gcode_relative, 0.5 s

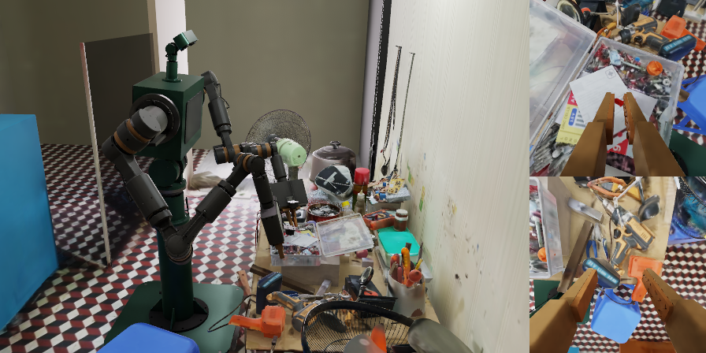R 436 -438 217, 26 3 -97, 12 -99 0, 39. L 461 -192 189, 30 -53 -79, -87 -49 0, 7. Camera 525 -1776 939, -10 93 -34, 99 10 0

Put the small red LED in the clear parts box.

T1 G91 G1 X0.0 Y0.0 Z0.0 A0.0 B0.0 C0.0 S39.5
T2 G91 G1 X11.7 Y-65.9 Z-36.4 A-5.3 B-3.1 C-2.5 S2.5
